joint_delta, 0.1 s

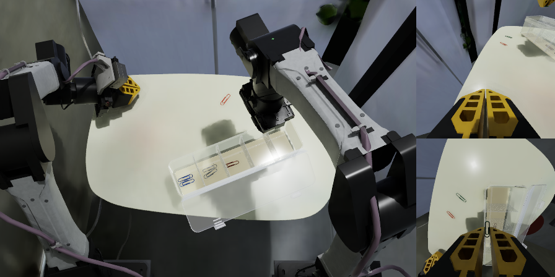R joints 24 105 86 -74 2 89, 302 -101 106, -3 -5 -100, -91 -41 4, 7. L joints 14 127 75 -37 65 87, 408 175 22, 23 -87 -43, -97 -26 1, 0. Camera 1 -2 853, 33 1 -94, 0 -100 -1

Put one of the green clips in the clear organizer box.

R513450460507488529493
